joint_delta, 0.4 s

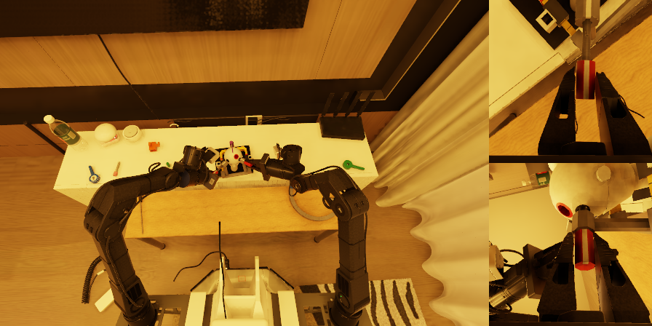R joints 24 108 -66 -37 37 69, 446 -34 157, 38 88 -30, -24 -22 -94, 15. L joints -36 95 -76 13 10 13, 404 102 155, 43 -37 -83, -61 -79 4, 15. Camera 34 -14 982, 45 0 -89, -1 -100 0

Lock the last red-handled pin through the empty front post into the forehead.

R500500500500500500485 L499519464525503499485
